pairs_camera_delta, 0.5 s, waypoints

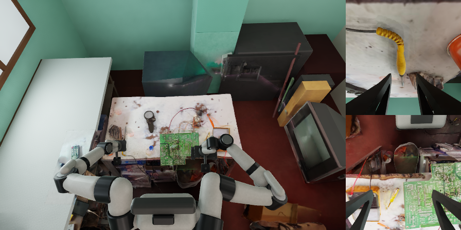R 165 236 1120, 2 52 86, -100 0 2, 89. L -333 196 1304, 2 8 100, -100 2 1, 37. Camera 1239, -3 -53 -85

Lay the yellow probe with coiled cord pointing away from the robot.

L: position x=+3 y=+7 z=+24 rotation rx=+0.9 ry=+0.2 rz=+0.0 grip=+1
